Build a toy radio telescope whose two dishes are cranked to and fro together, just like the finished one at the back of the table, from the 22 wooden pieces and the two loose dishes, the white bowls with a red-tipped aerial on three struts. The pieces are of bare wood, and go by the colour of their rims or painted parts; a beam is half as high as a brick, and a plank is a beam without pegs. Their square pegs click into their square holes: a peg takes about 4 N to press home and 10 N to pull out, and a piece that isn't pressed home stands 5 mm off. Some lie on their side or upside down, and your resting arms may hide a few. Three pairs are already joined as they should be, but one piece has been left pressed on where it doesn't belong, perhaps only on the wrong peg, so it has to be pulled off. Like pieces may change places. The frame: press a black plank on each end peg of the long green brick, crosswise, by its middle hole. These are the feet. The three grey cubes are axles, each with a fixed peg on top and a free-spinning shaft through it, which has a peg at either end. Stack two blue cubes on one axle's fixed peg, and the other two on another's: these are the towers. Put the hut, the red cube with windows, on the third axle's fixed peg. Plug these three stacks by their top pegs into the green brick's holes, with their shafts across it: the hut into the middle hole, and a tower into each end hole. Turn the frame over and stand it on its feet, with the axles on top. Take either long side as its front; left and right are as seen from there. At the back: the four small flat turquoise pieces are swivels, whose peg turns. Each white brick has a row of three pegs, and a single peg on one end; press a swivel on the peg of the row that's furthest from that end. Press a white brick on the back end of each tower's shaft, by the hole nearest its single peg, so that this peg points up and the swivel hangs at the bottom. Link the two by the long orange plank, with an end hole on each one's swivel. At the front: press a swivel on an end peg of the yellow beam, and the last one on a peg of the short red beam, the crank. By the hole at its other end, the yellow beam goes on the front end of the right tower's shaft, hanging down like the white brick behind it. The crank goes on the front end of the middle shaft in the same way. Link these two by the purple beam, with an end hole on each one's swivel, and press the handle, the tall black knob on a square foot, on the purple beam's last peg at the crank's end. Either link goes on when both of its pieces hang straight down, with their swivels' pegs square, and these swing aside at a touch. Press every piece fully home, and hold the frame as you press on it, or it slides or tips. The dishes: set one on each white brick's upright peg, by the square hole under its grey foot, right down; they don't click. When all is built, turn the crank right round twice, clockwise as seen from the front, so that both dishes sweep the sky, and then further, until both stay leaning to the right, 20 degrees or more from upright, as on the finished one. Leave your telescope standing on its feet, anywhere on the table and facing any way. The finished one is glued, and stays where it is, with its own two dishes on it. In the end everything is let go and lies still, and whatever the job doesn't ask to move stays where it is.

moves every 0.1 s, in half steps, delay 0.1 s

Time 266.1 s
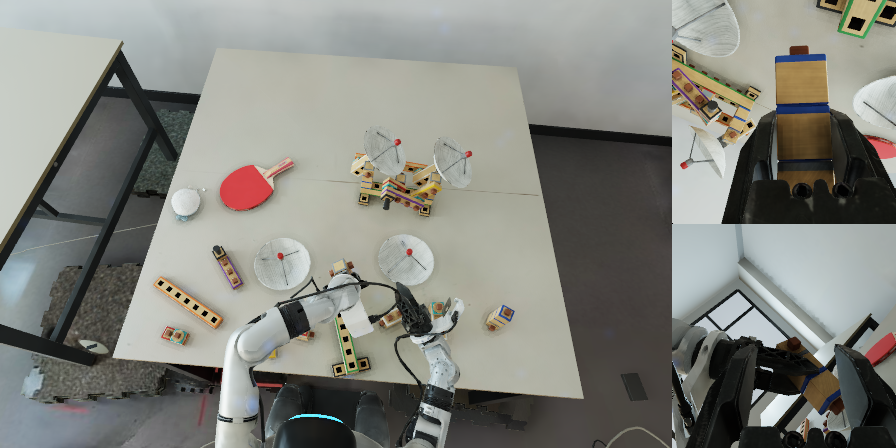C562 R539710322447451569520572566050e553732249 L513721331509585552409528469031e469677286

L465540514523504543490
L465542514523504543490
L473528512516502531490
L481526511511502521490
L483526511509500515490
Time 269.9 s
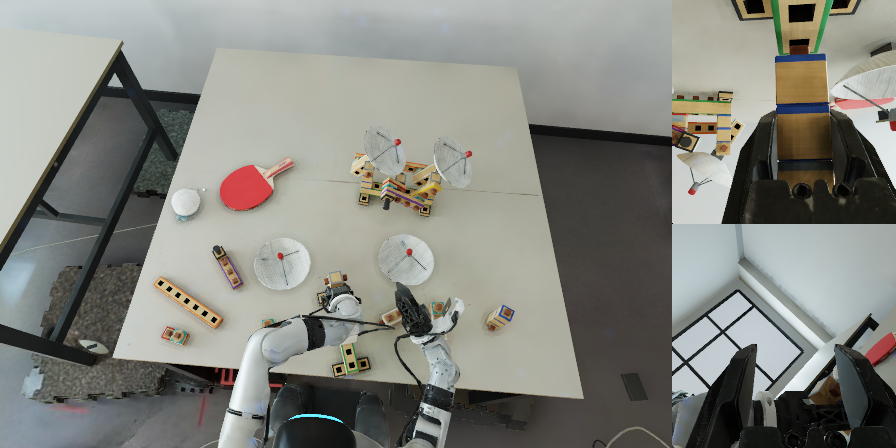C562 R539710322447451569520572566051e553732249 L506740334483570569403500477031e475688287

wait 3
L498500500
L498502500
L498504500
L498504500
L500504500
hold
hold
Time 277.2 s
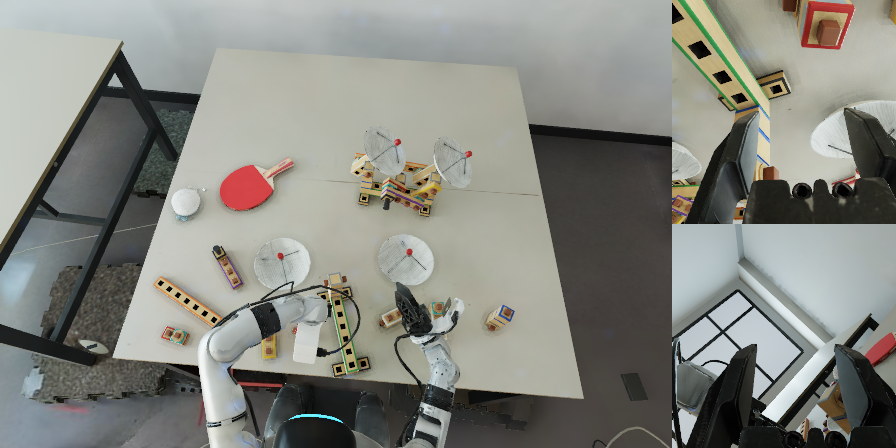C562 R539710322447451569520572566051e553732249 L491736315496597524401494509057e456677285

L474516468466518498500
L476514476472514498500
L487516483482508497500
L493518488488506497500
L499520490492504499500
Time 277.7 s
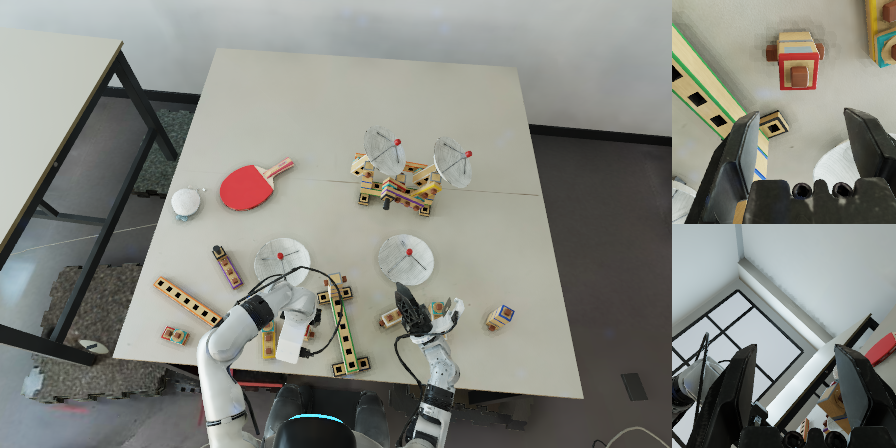C562 R539710322447451569520572566051e553732249 L486738310498600505402497520057e454680286

L498520494494502500500
L498520494
L498518496496502498500
L498516496
L500510496
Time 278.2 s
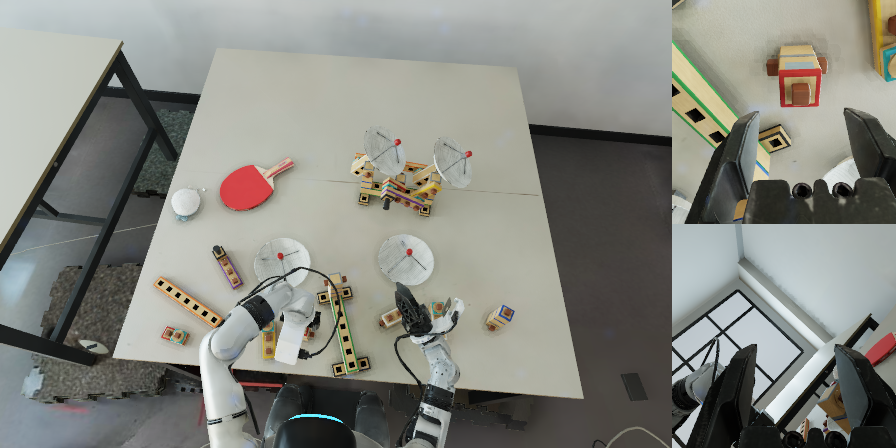C562 R539710322447451569520572566051e553732249 L485742309498600501402498521057e455682286

L502504496
L502502498
hold
hold
L502502496
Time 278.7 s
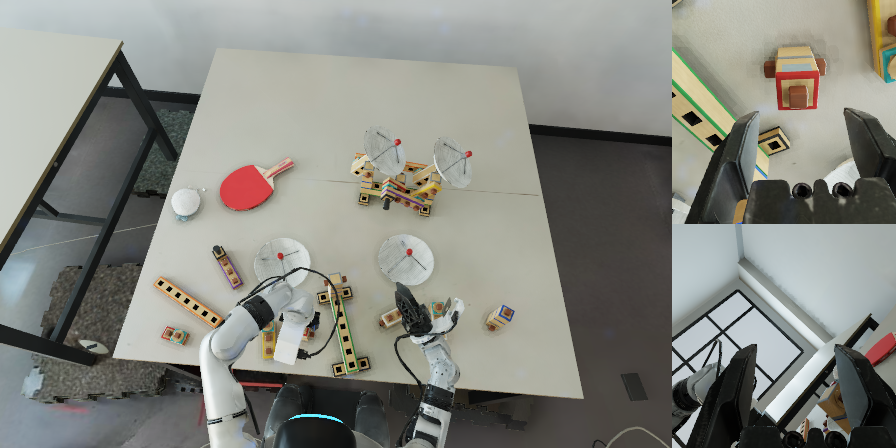C562 R539710322447451569520572566051e553732249 L485743309498600501402498522057e455683287

L502502498
hold
hold
hold
L502520500
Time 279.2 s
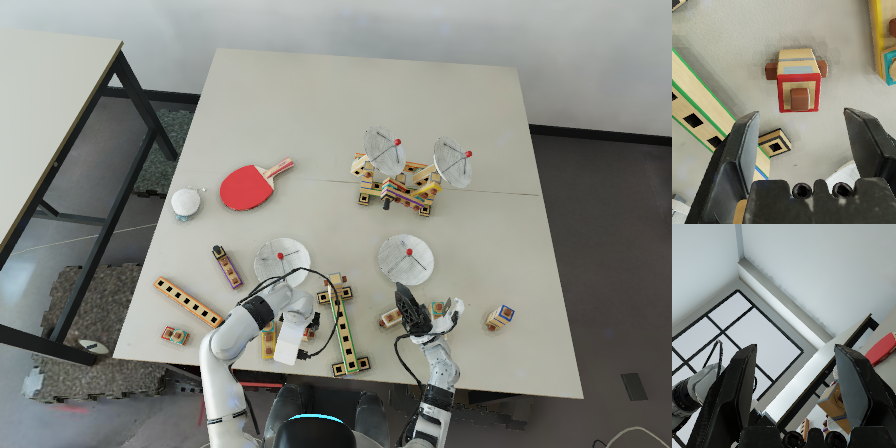C562 R539710322447451569520572566051e553732249 L485743309498600501402498522057e455683287

L502538498
L500538500
L500530504
L502526502
L502524504504500500500
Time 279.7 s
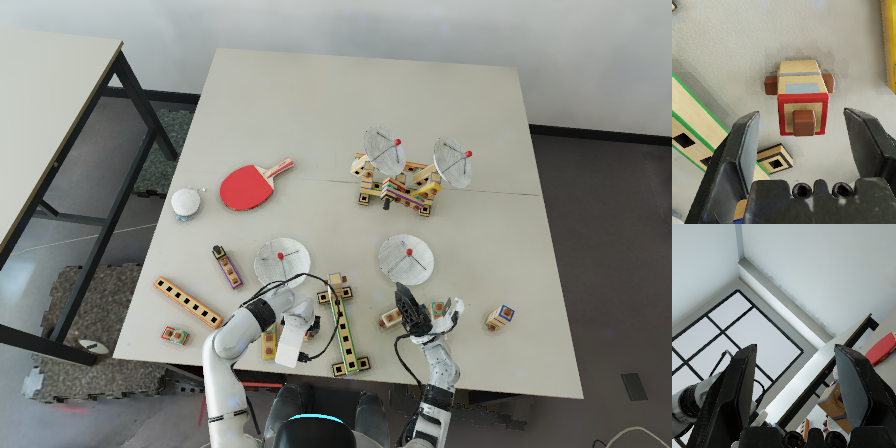C562 R539710322447451569520572566051e553732249 L485750308499600500402499522057e455687287

L500520504
L502512502
L502512500
L502514500
L502518498
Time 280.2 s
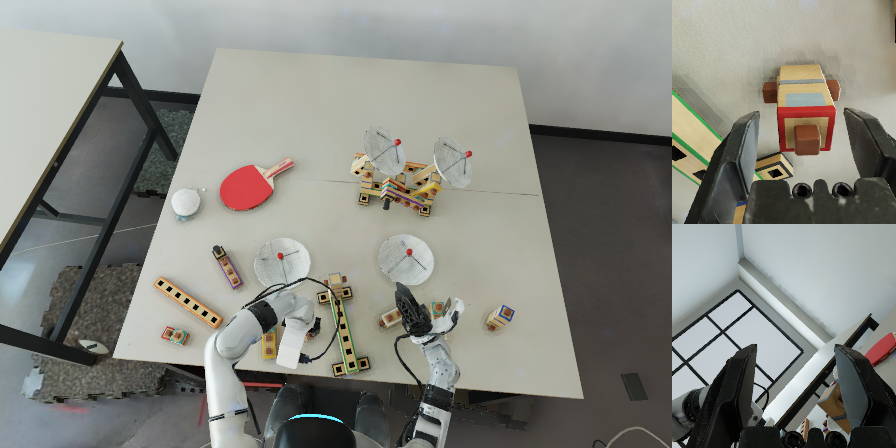C562 R539710322447451569520572566051e553732249 L485754309499600501402499522057e455689287

L500516500
L500508502502500500460
L500504502502502500460
L500502500500502500460
L500500500500500500469
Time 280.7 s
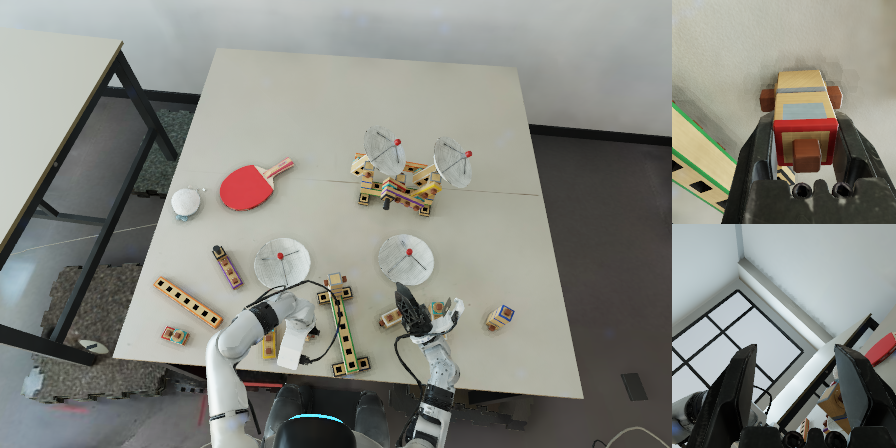C562 R539710322447451569520572566051e553732249 L485756309499600502403499522031e455690287

L500502500500500500469
L500502500500500500469
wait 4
R488492495510496493500 L500470498498500498490
R477484488519490487500 L502442498498500496490
R469482486523486480500 L512418495495498482490
R469482486523486480500 L520414493494498470490
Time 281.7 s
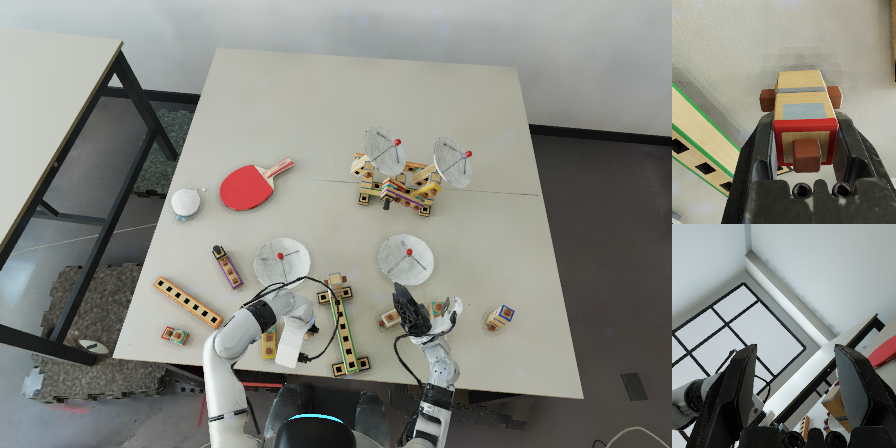C562 R537709320442449564520567572051e554732249 L485750309501600502402501522031e454687287

R477488490517490485500 L520432495494498472490
R475488488519490485500 L528436494494500466490
R473484486523488480500 L532434496495498458490
R469480484527486478500 L530422502497494452490
R467480484527486478500 L536420500497496452490
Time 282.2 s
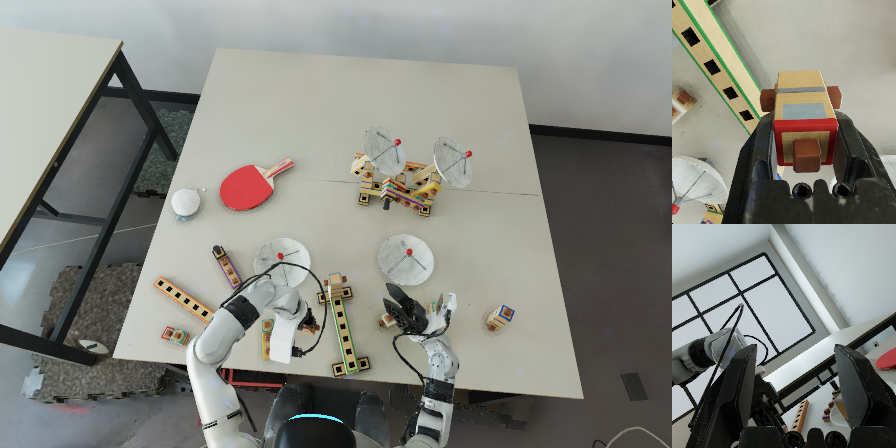C562 R532705317430448549520551583051e555730252 L489736309524597498405524518031e448682285

R467482484527486478500 L538420497497498450490
R467482484527484478500 L534418500497496450490
R467482484527484478500 L534418498497496450490
R469484484527486478500 L534418498495498450490
R469482484527486478500 L534418498497498450490
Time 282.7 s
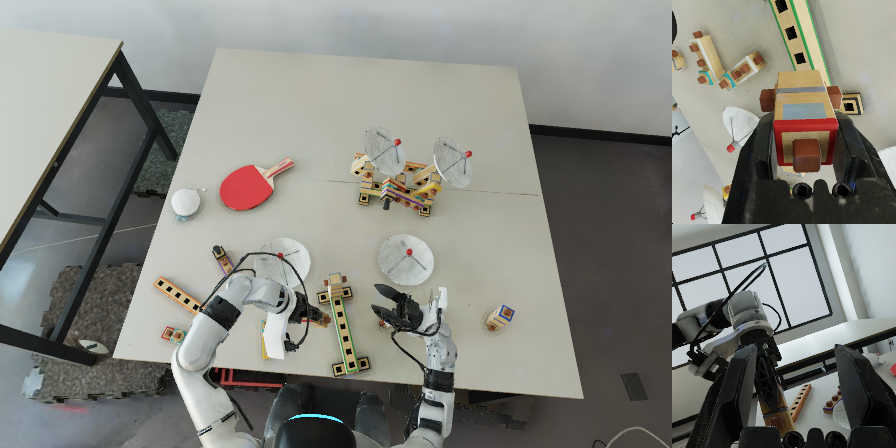C562 R525700314417452529516530594051e556726257 L495721309555583497418555514031e443680282

R469482484527486478500 L532416500496496448490
R469482486527486478500 L530416498496496448490
R469482484527486478500 L532414498496496448490
R469484486525486480500 L528420498497496452490
R473486488521488483500 L526426498497496458490
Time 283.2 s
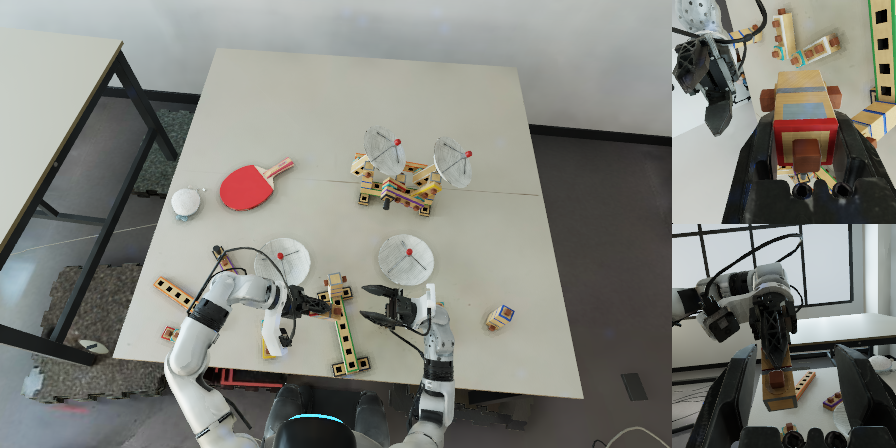C562 R518696310408462511508509599051e557723262 L500707309580559497441580509031e440681280

R477488492519492485500 L522438499498498464490
R488492497511496491500 L514454499498498476490e494510498
R486492497508498495500e508486505 L510462499499498480490
R484490499506498496500e508488503 L510460497501500480490
R482488497 L510460497501500482490
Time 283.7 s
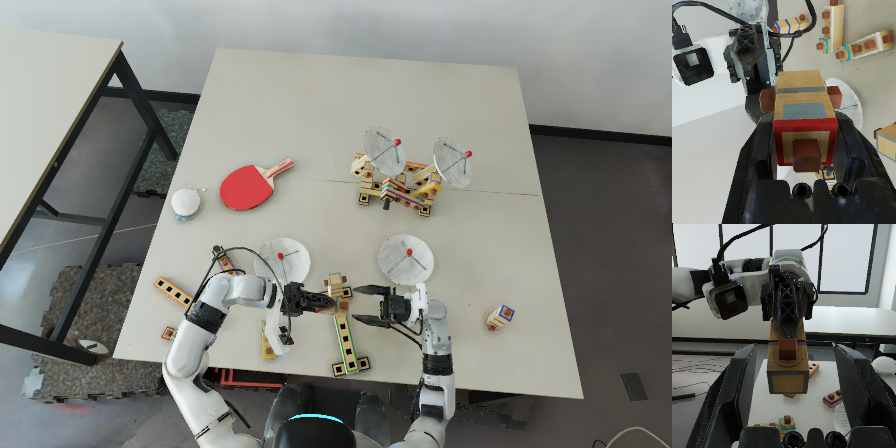C562 R514695309405470502503499600051e557720264 L504699309590544498457590506031e438683280

R484486499 L508462497501500482490
R486488499504498502500 L508466497499498482490
R486488499 L508466497499498482490
R486488499504498500500 L508468497499500484490
R490490499 L506470498501500486490
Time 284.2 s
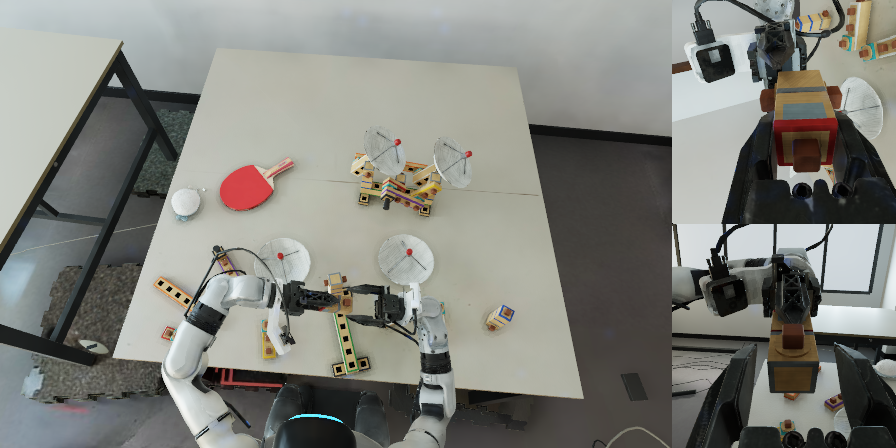C562 R511694308405470500501497600051e557719265 L505694309594535498465594505031e438684280

R494492500 L502476498501500490490
R496494502 L500482498502500494490
R498494502 L500486498
R498494502e506492502 L500486500
R498494502 L500486500
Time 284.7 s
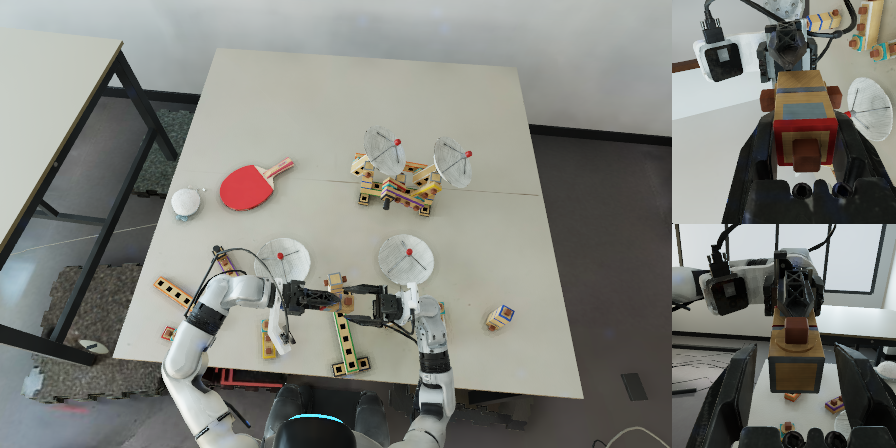C562 R510693308404471499500496600051e557719266 L506693309595532498468595505031e438684280

R500494500 L500488498
R500496502 L500492498
L502496498
hold
hold
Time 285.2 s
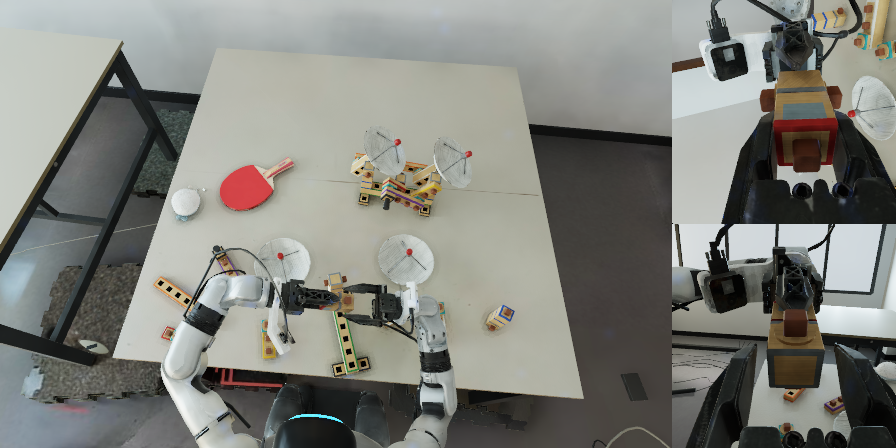C562 R509693308404471499500496600051e557718266 L506691309595530499470595506031e438684279

hold
hold
hold
R486498499
R474496500
R466494496502500498500
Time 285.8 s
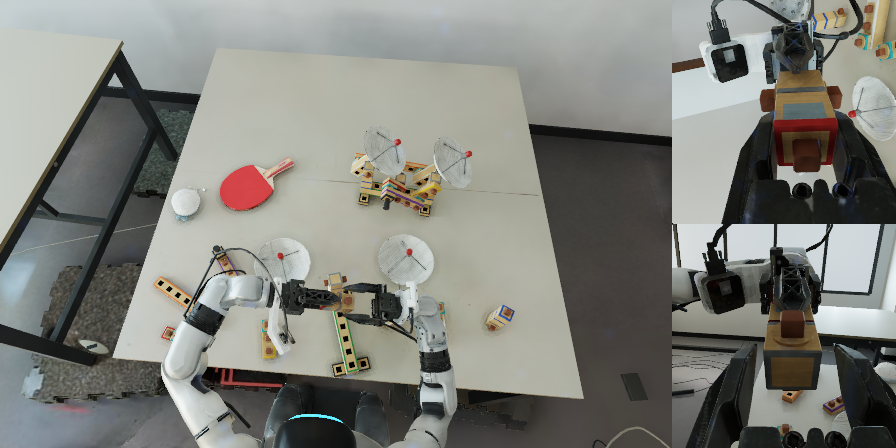C562 R509692309404470500501496600051e557718266 L506691309595530499470595506031e438684279

R468496496
R478498497
R482500499
R482500499
R480500497
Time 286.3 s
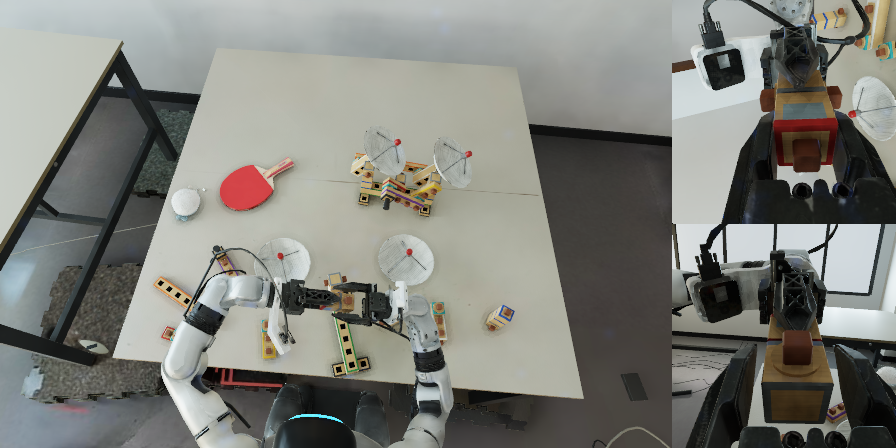C562 R504691308404471500501495600051e556718267 L506691309595530499470595506031e438684279

R480500497
R480500497500500496500
R486500499500500496460
R492502499500498498460
R496502498500500498462
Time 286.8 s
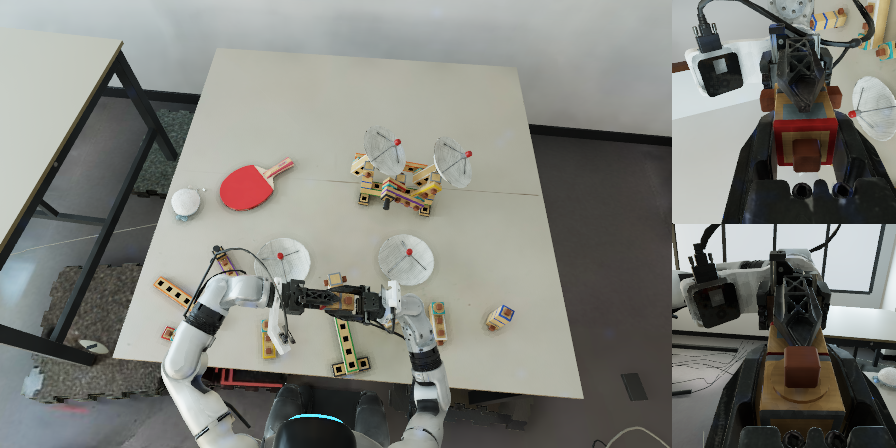C562 R500690308404472500501495600035e555718268 L506691309595530499470595506031e438684279

R496502500500500498469
R496502498500500498469
R496502498500500498469
R496502498
hold
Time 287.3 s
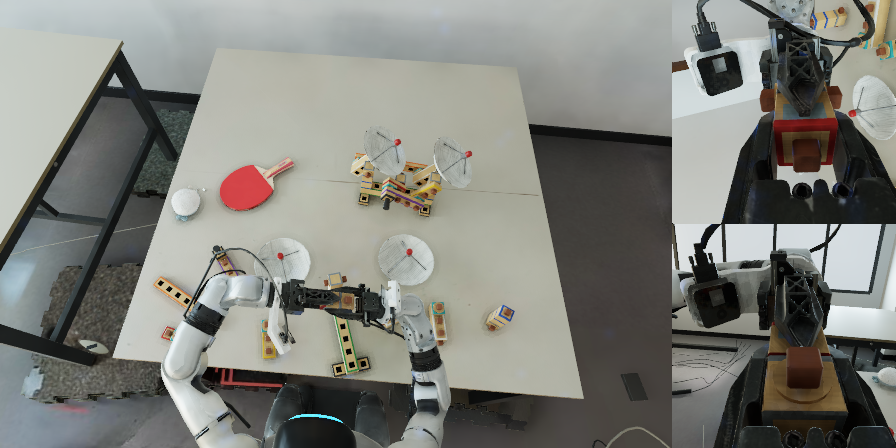C562 R500690308404472500502495600031e555718268 L506691309595530499470595506031e438684279

hold
hold
L500500500498500500521
L500500500498500500521
L500500500498500500517
R504494500 L500504500
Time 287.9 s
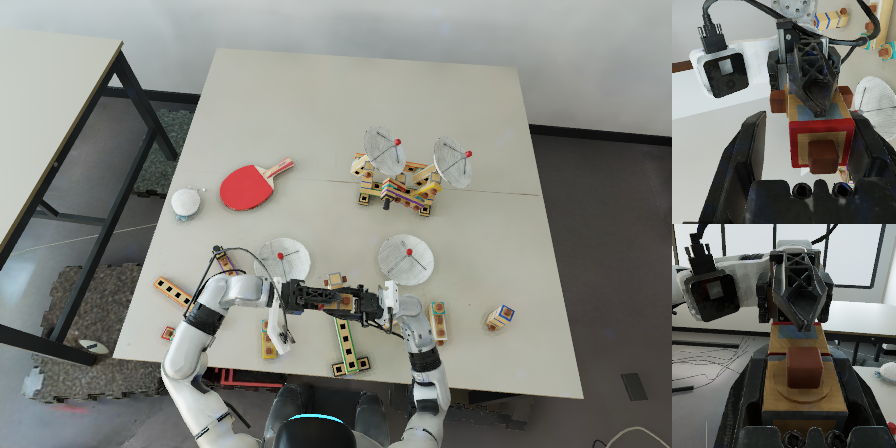C562 R500691308403474500501496600031e554718268 L506690309596529498471595506049e438683279

R504494500 L498506500
R504494500 L498506500
R504494502 L498506500
R504504502501498486490 L478496501
R506512504502498470490 L458490503500500498500
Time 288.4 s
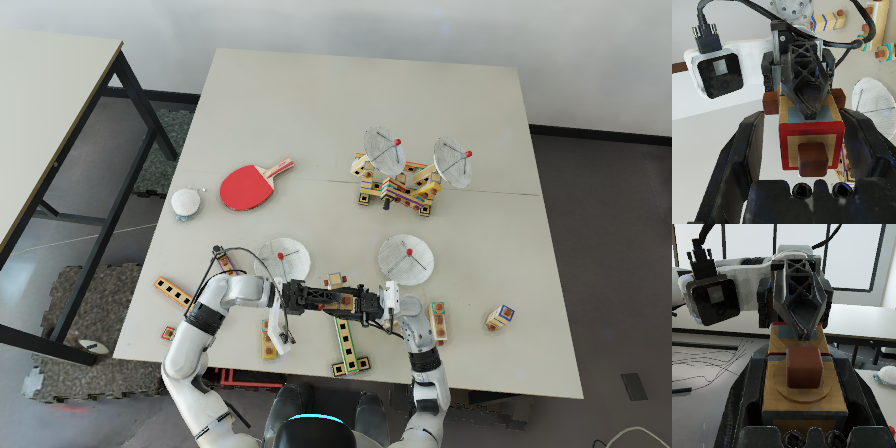C562 R500690308404473500501495600031e555717268 L506691308595531498469595505051e437683279

R508524503501498458490 L442494500491494493500
R508532505499498454490 L438500496483486489500
R508536505499498452490 L459514491475480490500
R509538507499500452490 L485520485473480488500
R511540507499500452490 L499528488471478488500
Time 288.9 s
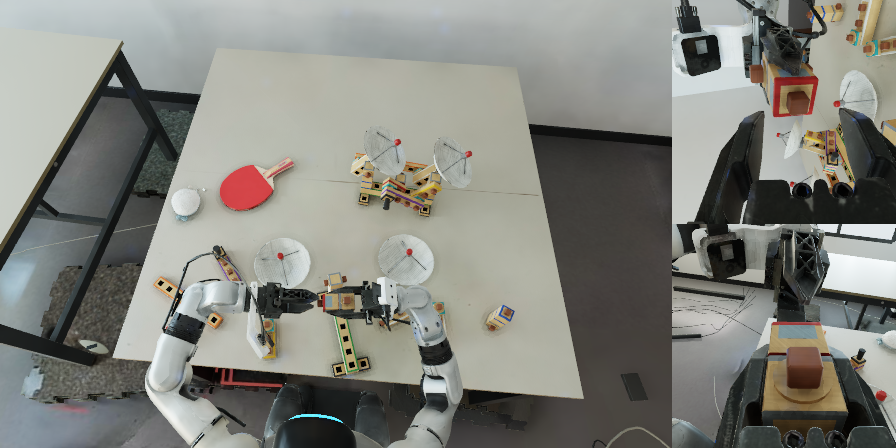C562 R501693308400503495495491599031e559709271 L495692308596527504474596493051e431684274

R513540507499500454490 L501530490473478488500
R515542507501502454490 L501534492473476490500
R515542507501502454490 L501538490473476490500
R515544509501502454490 L499540490473476492500
R515544507501502454490 L499542490475476492500
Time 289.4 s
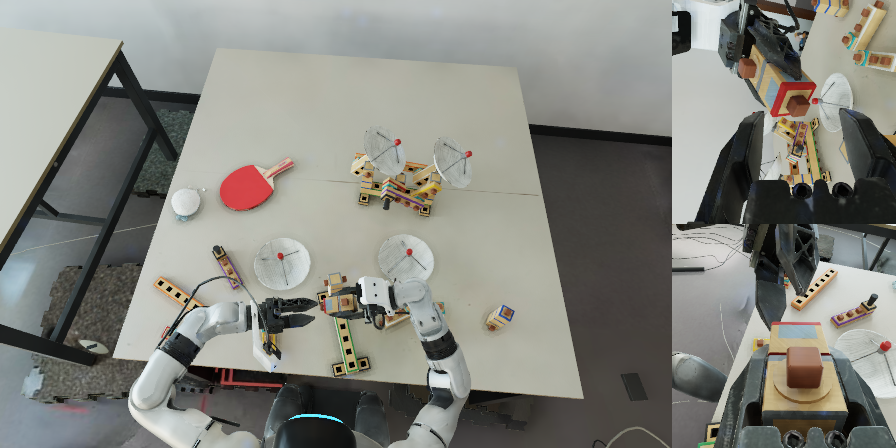C562 R502700308407536494490491599031e560700273 L495700306597521516485594468051e425686266

R519546509501502454490 L499544490475476492500
R521548511501502452490e498458506 L497546492473476490500
R519548509503502452490e496458506 L497550490473476492500
R521552509501504454490 L497552492473476492500
R517552507501502456490 L497552490473474492500
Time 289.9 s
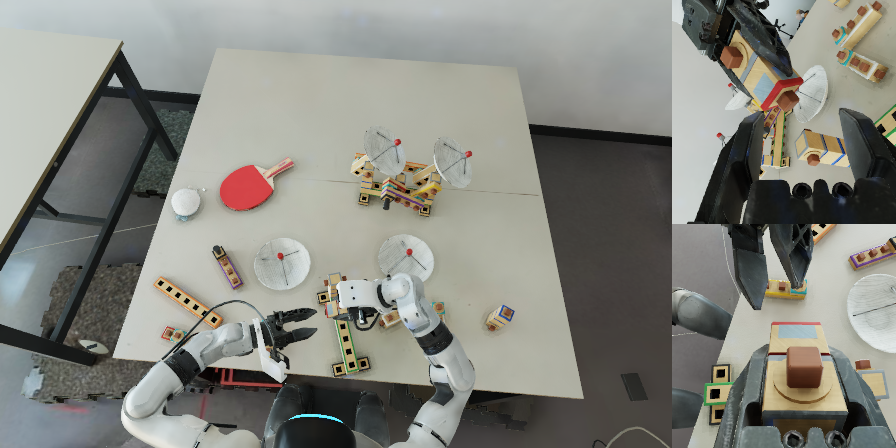C562 R504708308425566493484493598031e558692275 L495710304594519529499586449051e422688262

R521554511503504454490 L497556490473474492500
R519552511505502454490 L497558490473476490500
R521552511505502454490e479472509 L495560490473476490500
R521554511505502454490e477472512 L497562488473476490500
R523558508503504454490 L497562488473476492500
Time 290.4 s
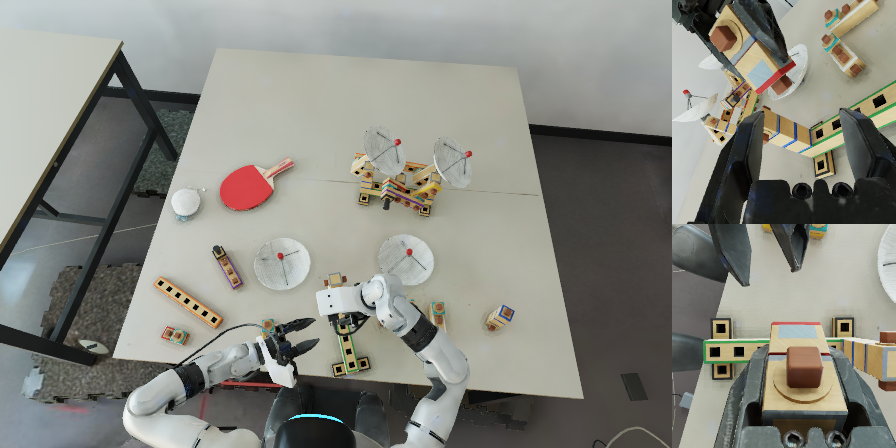C562 R506718308451587493479496598031e554687278 L495722302589519542516573433051e422692262

R520560507501504454490 L497566488473476492500
R521556513505504454490 L497566486473476492500e502544498
R523556514507504453490 L495570486473476492500e504548496
R525552516509506457490 L495560492477478492500
R521536517508506469490e470490508 L500536498488486495500
